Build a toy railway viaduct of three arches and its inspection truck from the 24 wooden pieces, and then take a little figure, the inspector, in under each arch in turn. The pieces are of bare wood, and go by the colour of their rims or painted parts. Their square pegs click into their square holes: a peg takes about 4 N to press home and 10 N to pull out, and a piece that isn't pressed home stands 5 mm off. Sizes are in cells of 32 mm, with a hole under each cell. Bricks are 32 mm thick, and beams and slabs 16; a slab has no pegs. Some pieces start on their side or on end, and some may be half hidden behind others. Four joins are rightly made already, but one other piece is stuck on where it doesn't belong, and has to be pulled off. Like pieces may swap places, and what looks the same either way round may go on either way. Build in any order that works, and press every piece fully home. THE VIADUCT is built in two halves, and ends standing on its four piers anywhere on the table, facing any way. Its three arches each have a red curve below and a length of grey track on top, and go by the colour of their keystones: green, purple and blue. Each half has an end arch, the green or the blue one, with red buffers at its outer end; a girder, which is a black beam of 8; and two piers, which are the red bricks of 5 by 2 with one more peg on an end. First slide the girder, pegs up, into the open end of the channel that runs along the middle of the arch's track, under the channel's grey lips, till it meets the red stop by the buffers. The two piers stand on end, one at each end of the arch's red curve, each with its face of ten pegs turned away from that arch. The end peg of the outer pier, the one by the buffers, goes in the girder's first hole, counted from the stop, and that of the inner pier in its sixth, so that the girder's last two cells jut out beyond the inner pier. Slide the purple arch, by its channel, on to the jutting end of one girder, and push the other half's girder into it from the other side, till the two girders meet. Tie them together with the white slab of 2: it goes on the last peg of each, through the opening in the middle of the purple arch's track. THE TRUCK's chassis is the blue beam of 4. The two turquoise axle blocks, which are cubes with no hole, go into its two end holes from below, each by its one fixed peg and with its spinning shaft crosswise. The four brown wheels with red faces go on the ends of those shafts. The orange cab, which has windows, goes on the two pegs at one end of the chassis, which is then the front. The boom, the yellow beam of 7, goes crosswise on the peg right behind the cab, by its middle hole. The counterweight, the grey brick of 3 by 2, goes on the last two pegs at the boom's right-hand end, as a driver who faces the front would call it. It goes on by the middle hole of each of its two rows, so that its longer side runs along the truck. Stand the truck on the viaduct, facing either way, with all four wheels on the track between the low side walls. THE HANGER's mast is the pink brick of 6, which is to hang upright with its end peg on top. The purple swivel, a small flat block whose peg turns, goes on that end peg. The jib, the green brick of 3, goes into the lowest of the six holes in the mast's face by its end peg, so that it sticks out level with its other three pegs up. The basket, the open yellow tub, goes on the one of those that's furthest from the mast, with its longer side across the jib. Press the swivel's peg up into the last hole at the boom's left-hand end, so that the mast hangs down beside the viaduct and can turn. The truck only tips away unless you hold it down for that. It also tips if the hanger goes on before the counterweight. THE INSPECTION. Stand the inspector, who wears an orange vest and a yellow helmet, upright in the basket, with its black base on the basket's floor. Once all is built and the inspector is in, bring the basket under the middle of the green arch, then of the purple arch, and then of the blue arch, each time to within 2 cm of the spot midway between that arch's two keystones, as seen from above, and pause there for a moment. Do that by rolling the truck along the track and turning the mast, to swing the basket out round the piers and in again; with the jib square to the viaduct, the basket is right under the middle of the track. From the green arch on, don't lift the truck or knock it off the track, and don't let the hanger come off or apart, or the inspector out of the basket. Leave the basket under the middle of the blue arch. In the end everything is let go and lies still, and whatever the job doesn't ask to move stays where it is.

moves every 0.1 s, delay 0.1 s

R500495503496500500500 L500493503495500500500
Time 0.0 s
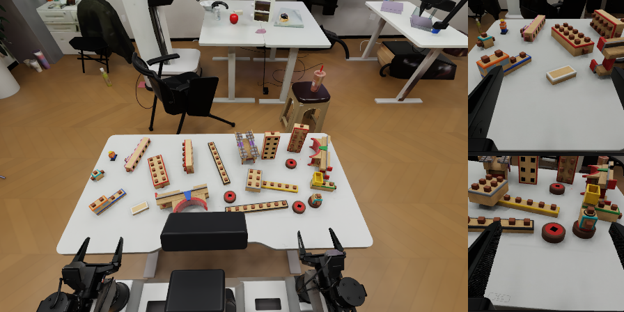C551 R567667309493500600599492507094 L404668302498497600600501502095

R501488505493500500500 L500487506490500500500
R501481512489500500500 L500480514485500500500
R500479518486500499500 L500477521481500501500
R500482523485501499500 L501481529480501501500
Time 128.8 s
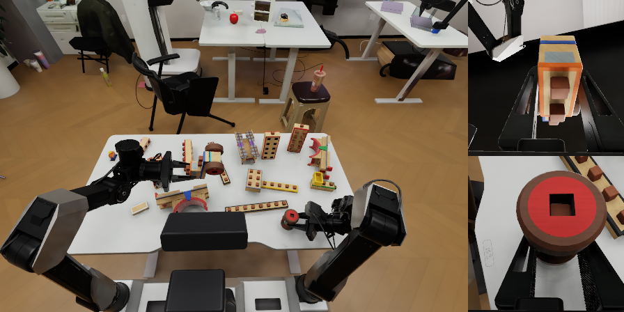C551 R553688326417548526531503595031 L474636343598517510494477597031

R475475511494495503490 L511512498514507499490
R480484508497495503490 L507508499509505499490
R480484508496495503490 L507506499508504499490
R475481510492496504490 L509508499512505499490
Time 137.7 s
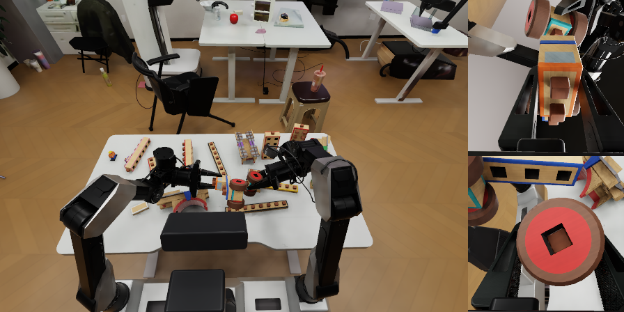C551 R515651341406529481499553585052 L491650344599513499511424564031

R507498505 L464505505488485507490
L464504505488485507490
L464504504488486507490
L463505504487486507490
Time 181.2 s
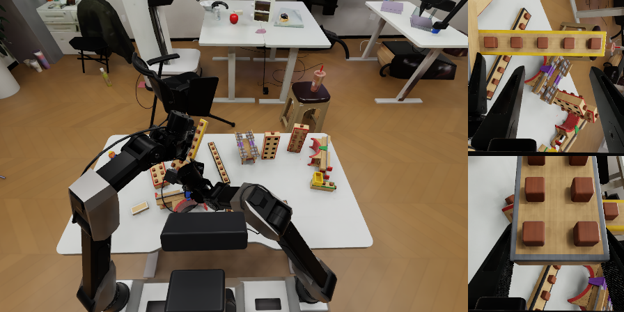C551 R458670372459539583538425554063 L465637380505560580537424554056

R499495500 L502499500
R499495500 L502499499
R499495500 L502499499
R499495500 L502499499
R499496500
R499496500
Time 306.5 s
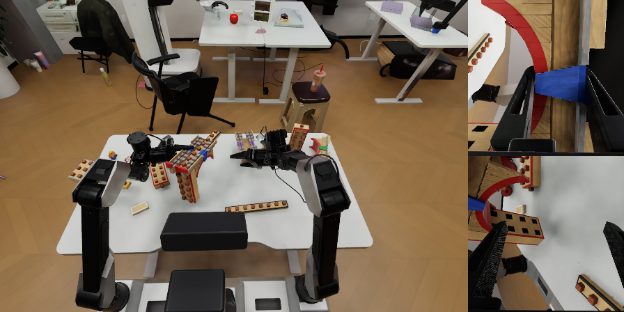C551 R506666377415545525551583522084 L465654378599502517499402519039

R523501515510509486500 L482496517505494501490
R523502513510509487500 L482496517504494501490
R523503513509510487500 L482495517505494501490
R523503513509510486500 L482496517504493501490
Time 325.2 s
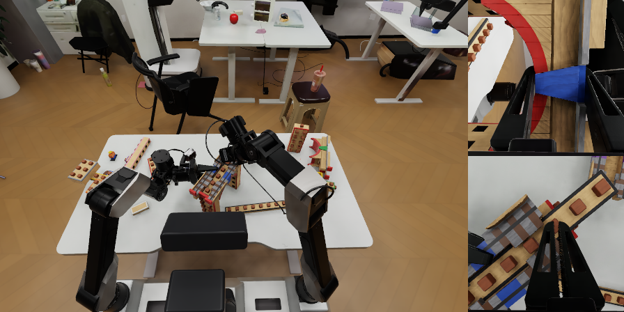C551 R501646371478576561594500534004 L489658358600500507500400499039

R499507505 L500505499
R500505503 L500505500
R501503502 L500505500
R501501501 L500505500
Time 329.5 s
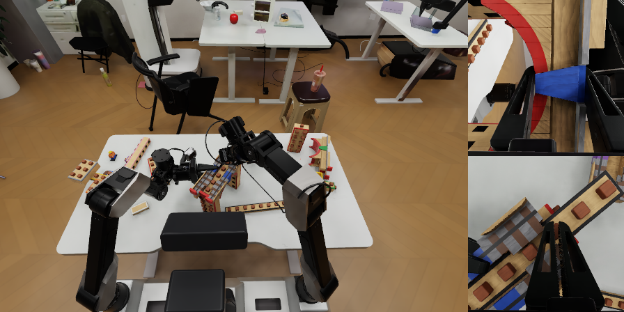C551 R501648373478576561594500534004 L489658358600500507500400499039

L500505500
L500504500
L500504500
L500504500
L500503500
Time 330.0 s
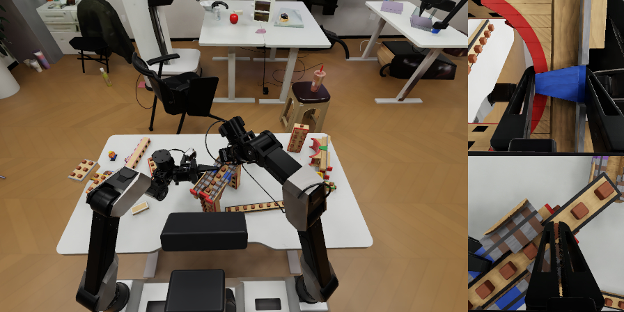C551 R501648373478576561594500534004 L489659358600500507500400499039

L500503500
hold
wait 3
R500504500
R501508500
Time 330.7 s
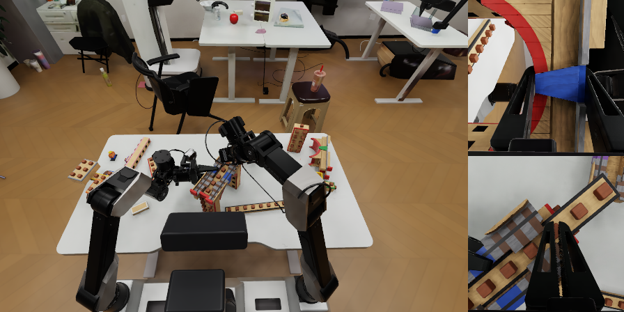C551 R501649373478576561594500534004 L489659358600500507500400499039

R502511499
R502510499
R504514496497499498500 L500501500
R505519492493499496500 L500502500
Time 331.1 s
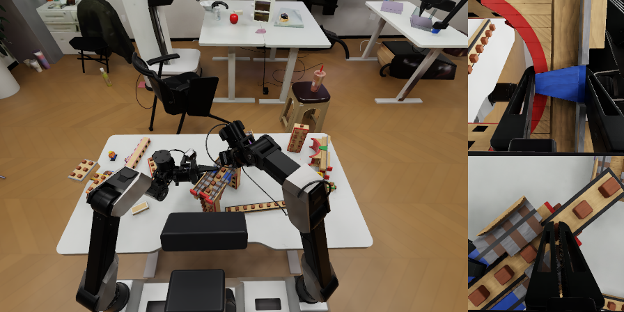C551 R501652373477576561594500534004 L489659358600500507500400499039

R507524489491500495500 L500503500
R508531487489500493500 L500503500
R509536485488499492500 L500502500
R510541483486499490500 L500502500
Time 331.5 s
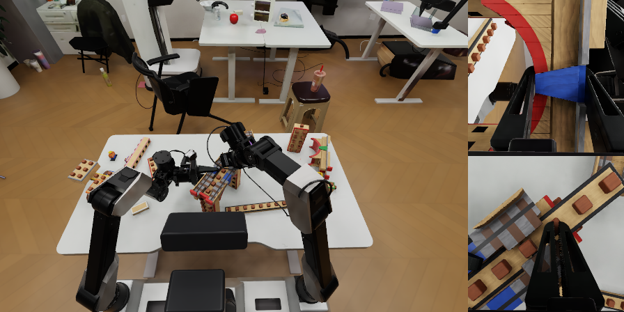C551 R502654372478577560594500535004 L489660358600500507500400500039

R510540483486500491500
R510540484486500491500
R507528490490500493500
R504518494493500495500
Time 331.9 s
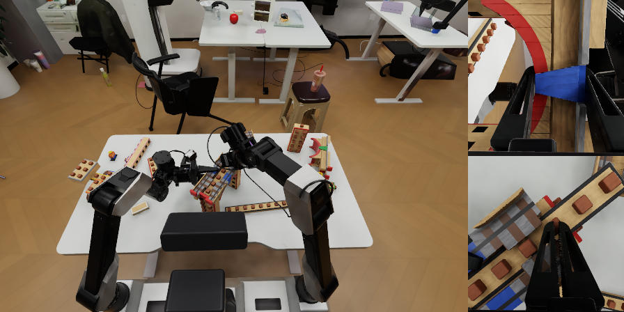C551 R502654372477577560594500535004 L489660358600500507500400500039

R503515495494500496500
R502509498497501497500
R501504501499501499500
R499501502500500500500
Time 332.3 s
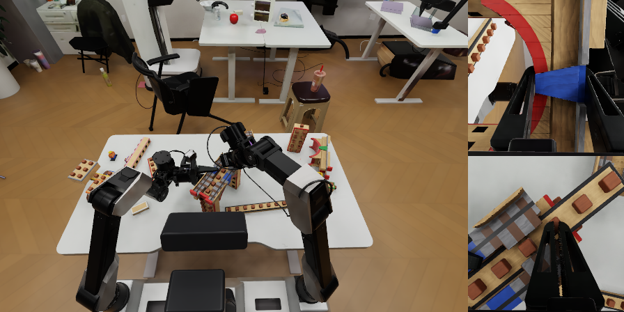C551 R502654372478577559594500535004 L489660358600500507500400500039

R499498503501500500500
R499495504502501501500
R499495504
R500493502
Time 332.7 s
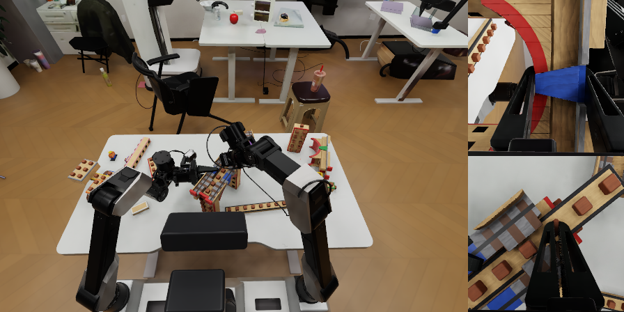C551 R501653372478577560594500535004 L489660358600500507500400500039

R500492501
R500492501
R500493501
R500496501
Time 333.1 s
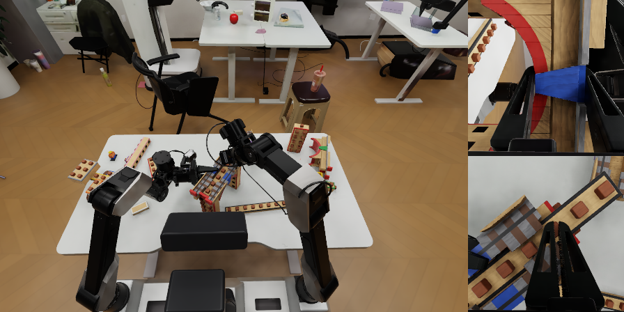C551 R501651373477576560594500535004 L489660358600500507500400500039

hold
hold
hold
L500500500500500500521
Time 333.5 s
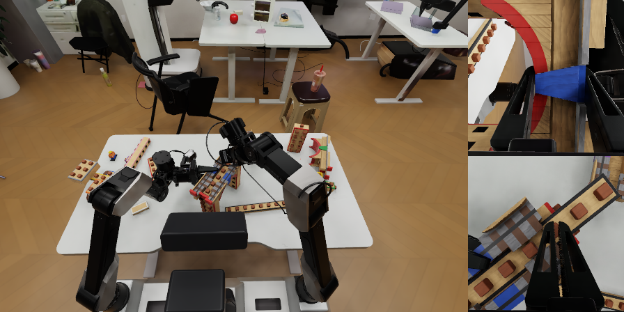C551 R501650373477576561594500535004 L489660358600500507500400500039

L500500500500500500521
L500500500498500500517
hold
hold
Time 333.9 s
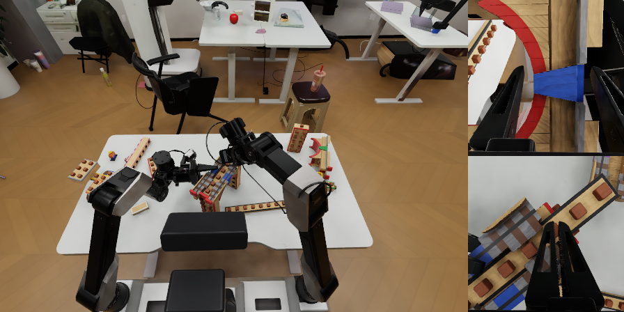C551 R501650373478576561594500534004 L489660358600500507500400498058

hold
hold
R501494495 L492500500
R503489491 L483500499
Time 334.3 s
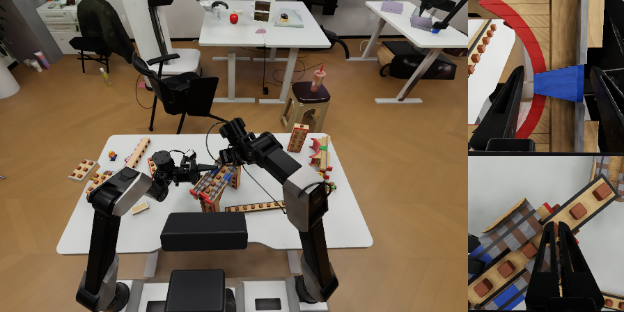C551 R502650372478577560594500534004 L488660358600500507500400499058

R503485489 L472500500500500501500
R502481487500498501500 L465499502501499502500
R500487491 L471501504501497505527
R499494497 L480504505500496508527
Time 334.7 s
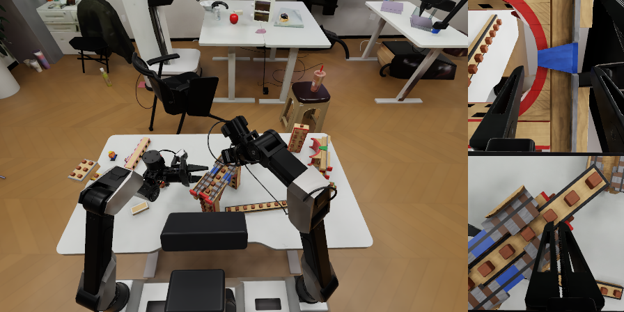C551 R503645369478577560594500534004 L479661358600502508502400498064

R499499499 L486503504499496510514
L487502505500496510500
L485502507500495511500
L484504508500494512500
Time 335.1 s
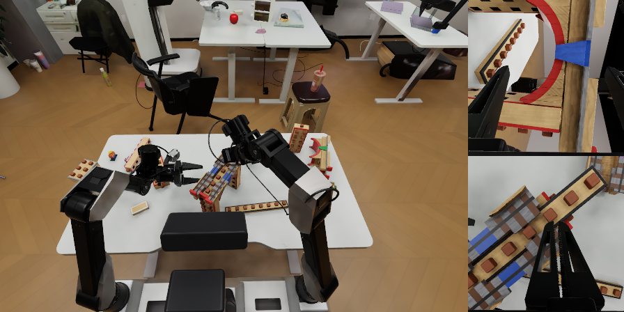C551 R503644369478577560594501534004 L472664360597519514519402499084

L481504509500493514500
L480505509500493515500
L478505510500492516500
L478506510500492517500
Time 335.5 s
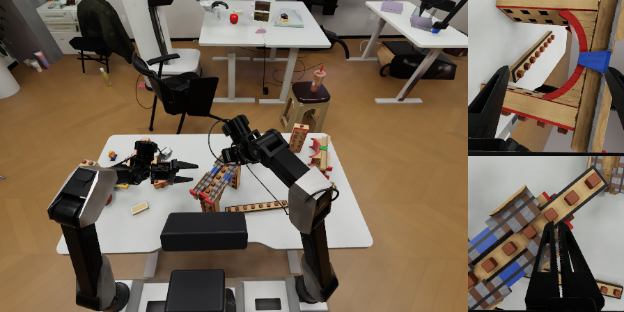C551 R503644369477577560594501534004 L465667363590537522538407502084

L478506509500492517500
L478506509501493517500
L478506509501493517500
L478506510501492517500
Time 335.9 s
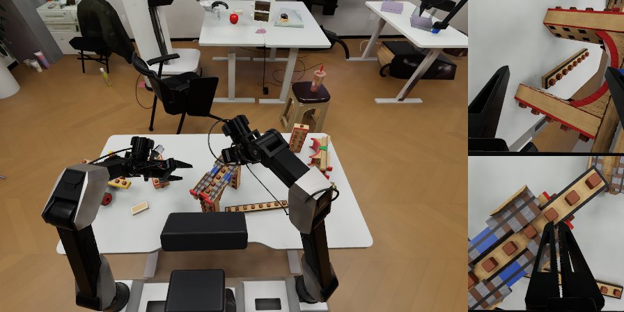C551 R503644369477577560594501535004 L456672366575559531560420507084

L478506510501492517500
L478506509501493517500
L478507509501493517500
L479508509501493517500
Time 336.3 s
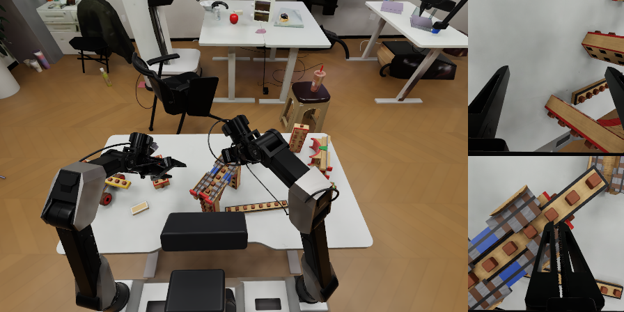C551 R503644369477577560594501535004 L447675370553575539577438515084

L479508508500493517500
L480509508500493517500
L480509508500493517500
L480509508500493516500
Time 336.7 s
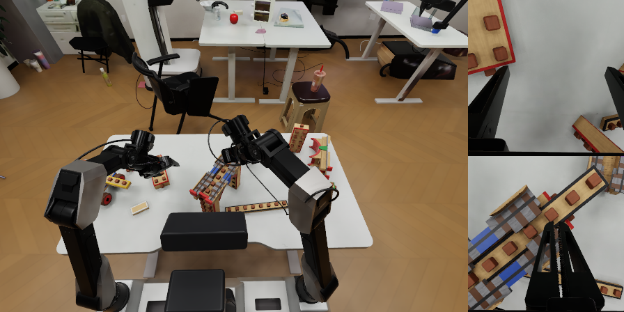C551 R503644369477577560594501535004 L437678373527585544588459524084

L480510508500493516500
L480510508500493517500
L482509507500494516500
L486508506500495513500
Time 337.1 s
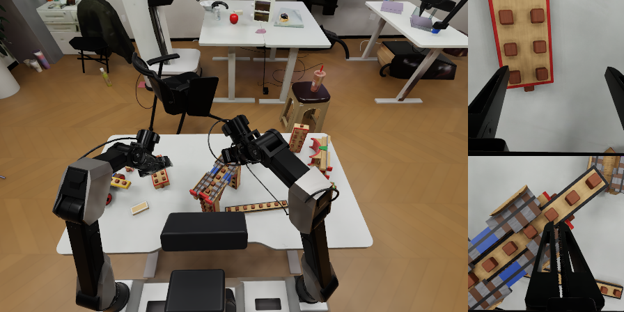C551 R503644369477577560594501535004 L426682377498589546592484535084

L489506505500496510500
L495504502499498505500
L496505502499499503500
L496506503500498503500
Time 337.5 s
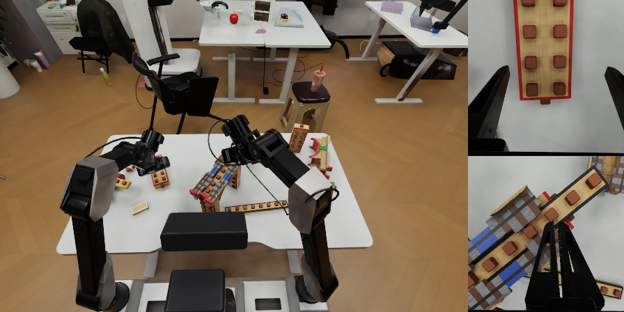C551 R503644369477577560594501535004 L423684378488588545592493539084

L496507503500498503500
L496506503500499503500
L496505504500499503500
L496506504500499503500
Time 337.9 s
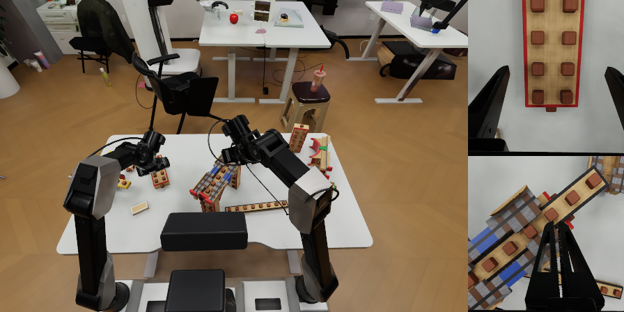C551 R503644369477577560594501535004 L421686379482588544591498541084

L497505503
L499502502
hold
hold
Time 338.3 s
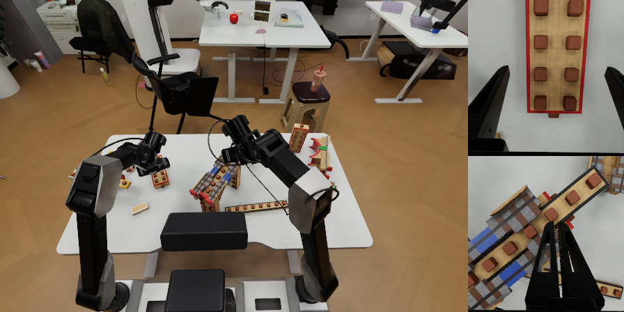C551 R503644369477577560594501535004 L420687379480588544591500541084

hold
L499506504
L498512507501500501500
L496518509
L495519508
L495515506500500501500
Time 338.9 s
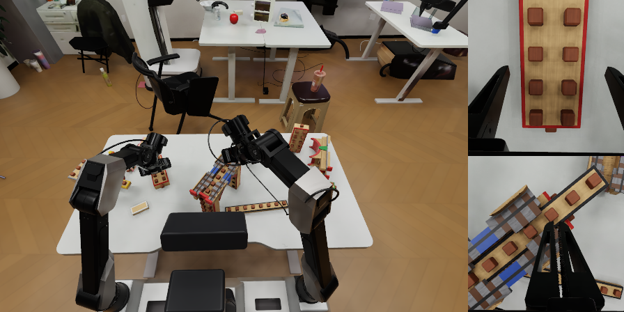C551 R503644369477577560594501535004 L420691383480587546591500541084

L497512505
L498510504
L497509504
L497509503
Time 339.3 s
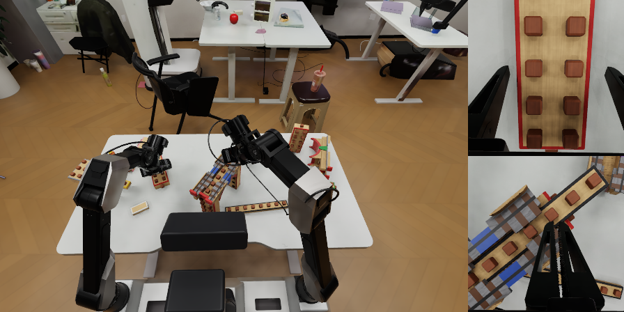C551 R503644369477577560594501535004 L419695385479586546591500541084

L497507502
L498507502
L498507503
L498507503
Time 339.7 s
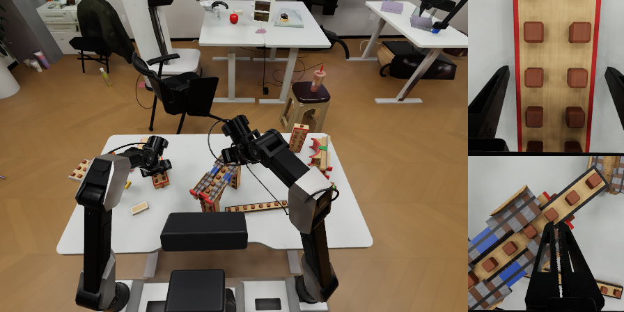C551 R503644369477577560594501535004 L418698386479586546591500541084

L499504501499500499460
L499501500500500499460
L499500500500500500460
L500500501500500500460
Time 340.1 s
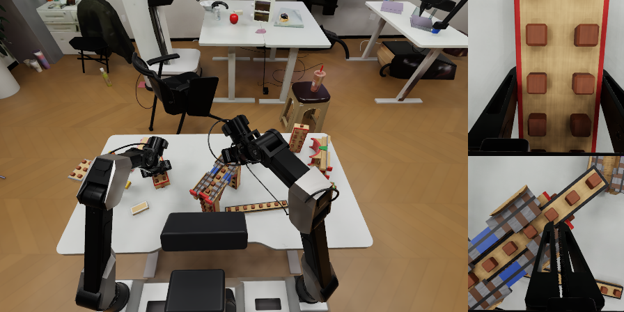C551 R503644369477577560594501535004 L418699386479587546591501541063

L500500500500500500460
L500500500500500500460
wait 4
L500491500
L501483500
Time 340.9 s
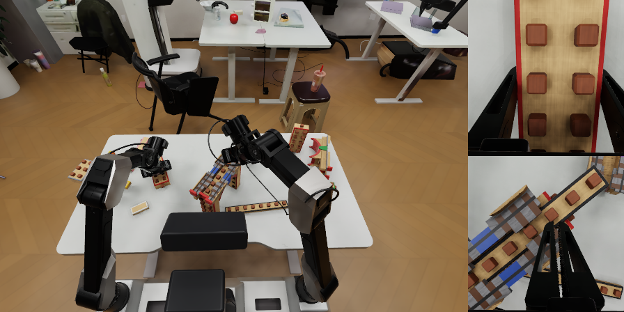C551 R503644369477577560594501535004 L418699386479587545591501541063

L503475493501507500490
L506469487503513499490
L507473479503516499490
L508483475503517499490
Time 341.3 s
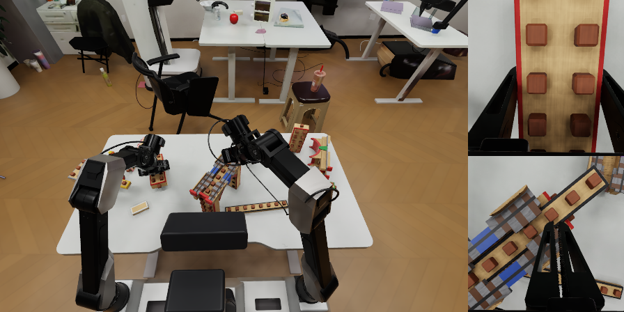C551 R503644369477577560594501535004 L419692382485587547596501529063

L508491472502518500490
L508494471501518500490
L508496472501518499490
L508496473501518499490
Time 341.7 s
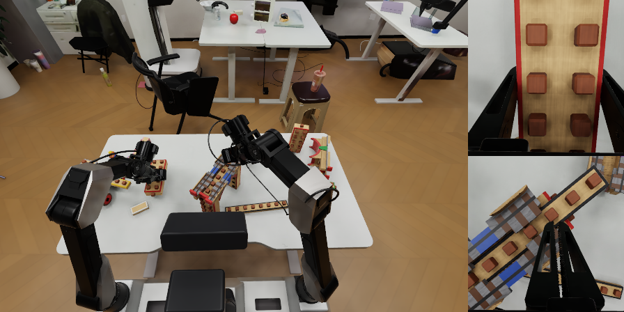C551 R503644369477577560594501535004 L422690371498587550600501503063

L508497473501518500490
L508497473501518500490
L508498473501518499490
L508499473501518499490
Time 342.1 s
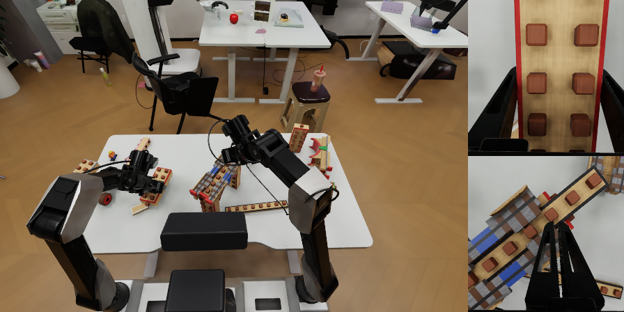C551 R503644369477577560594501535004 L425690360511587548597501476063

L508499473501518500490
L508499473501518500490
L509499473501518499490
L508499473501518499490
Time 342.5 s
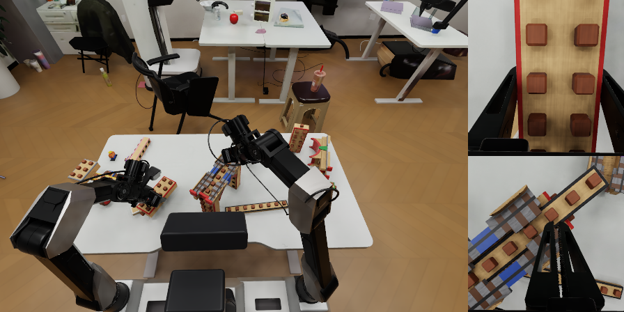C551 R503644369477577560594501535004 L429691349523587543587501450063

L508499473501518500490
L508499473501518500490
L508500472500519499490
L507501473500517499490
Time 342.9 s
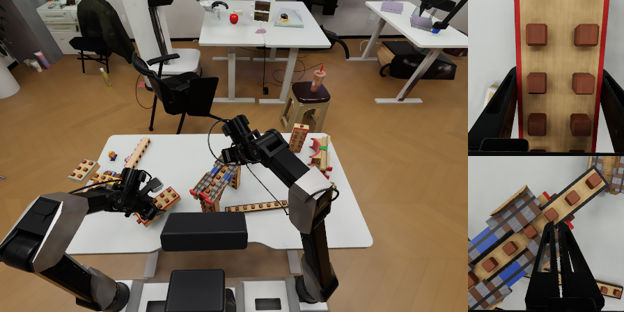C551 R503644369477577560594501535004 L432691338534587535570501429063

L505501483500510500490
L503506490500506500490
L503510494500504500490
L503512495500503499490
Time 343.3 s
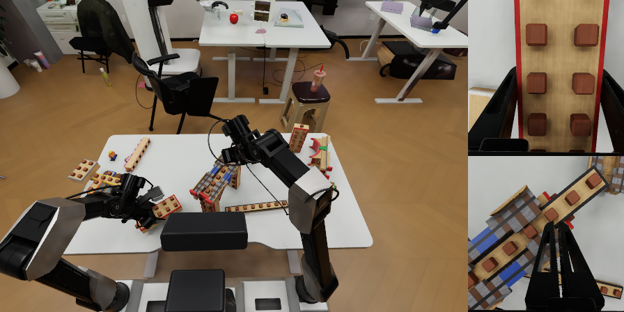C551 R503644369477577560594501535004 L434693332539587530560502420063

L503510496500503499490
L502505498
L501504499
L502505500
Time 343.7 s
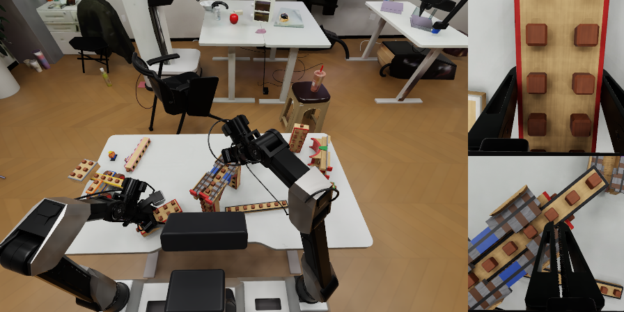C551 R503644369477577560594501535004 L434696331539587529558501418063

L502507500
L502505500
L502504500
L502504501
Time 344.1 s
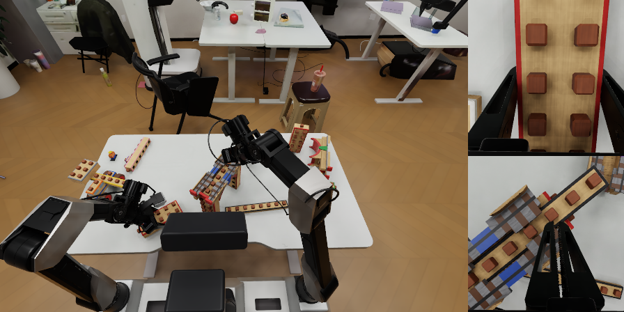C551 R503644369477577560594501535004 L434699331539587529558501418064

L501503500
hold
hold
hold
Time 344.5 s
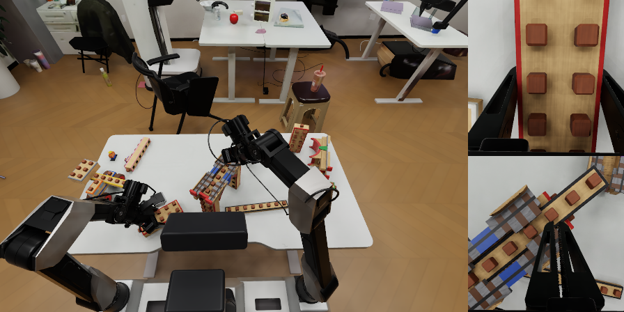C551 R503644369477577560594501535004 L434699331540587530557501418063

L501500499499500500521
L501500499499500500521
L501500500500500500518
hold
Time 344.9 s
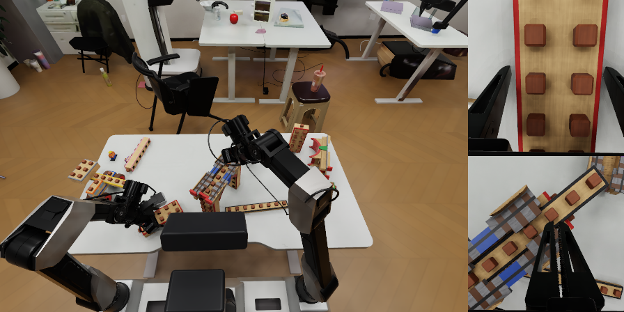C551 R503644369477577560594501535004 L434699331540587529557501418082

hold
hold
hold
R502496496500501504540 L496493498
R505491493499502509540 L493487496
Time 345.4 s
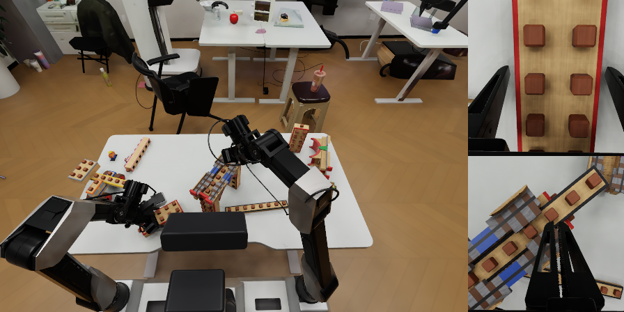C551 R503644369477577560594502535011 L434699331540587529557501418084

R509486488498503514540 L490477495
R512484486498505517522 L487472494
R510487486497504518510 L487472495
R507490488497503518500 L489476496500499500500
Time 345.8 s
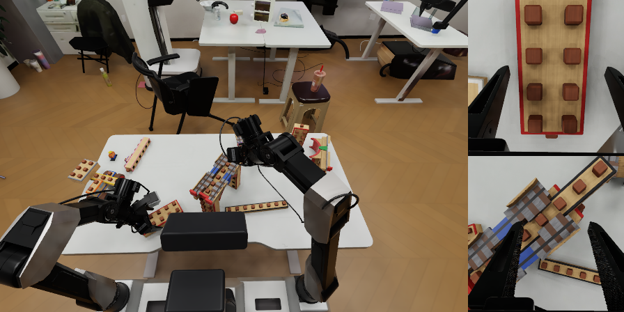C551 R505639364463573558592522531057 L431691328540587528557500418084

R504495493496503518500 L494486498
R501499495496503518500 L498494501
R498502499496502518500
R496505500495501517500
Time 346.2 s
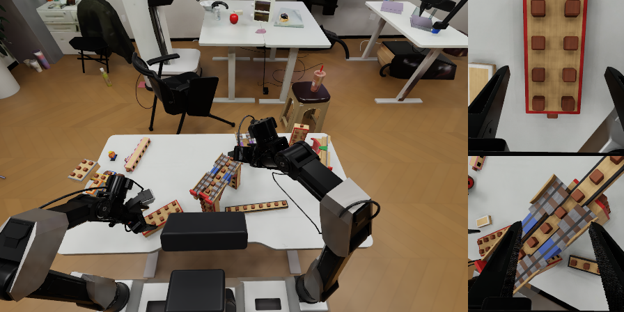C551 R504637361446564554584548526058 L429687327540587528557500418084

R496506502495501517500
R496506501495501518500
R497506500495500518500
R498506499495499517500
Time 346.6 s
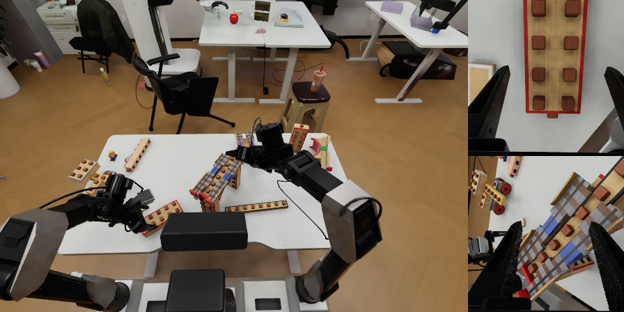C551 R501639361430552549568570521058 L429687327540587528557500418084

R501506499495498517500
R503506498494498517500
R507506497494498517500
R509506496495497517500
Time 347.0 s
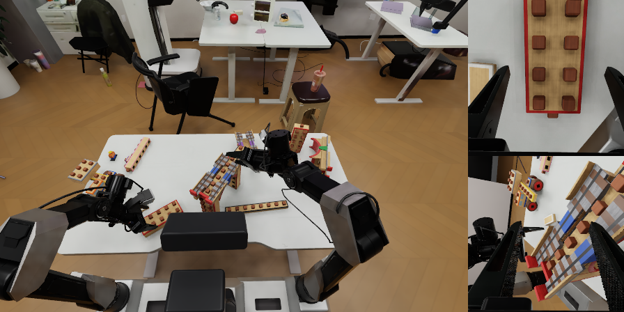C551 R500640360417537542547587517058 L429687327540587528557500418084

R513506493496497517500
R516506491495496517500
R518508487495495515500
R519510485496494514500
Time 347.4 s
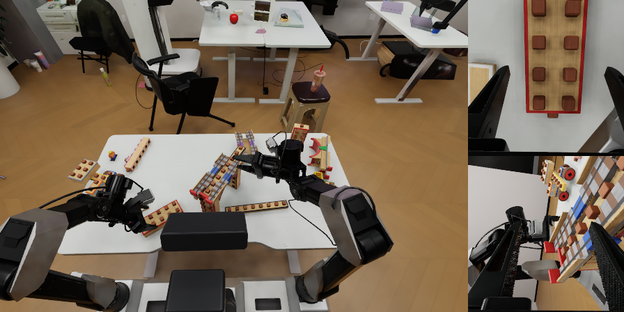C551 R504641356407518533523597512058 L429687327540587528557500418084

R516516486495492512500
R512523489495491510500
R506529497494492507500
R502530501495494503500
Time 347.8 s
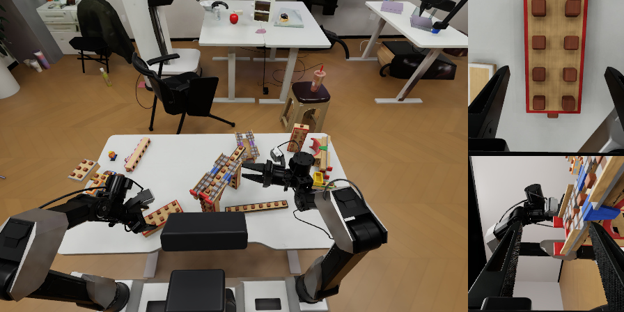C551 R510646350402503520505600508058 L429687327540587528557500418084

R500525502496495502500
R500517501496496502500
R498513502497497501500
R497511502
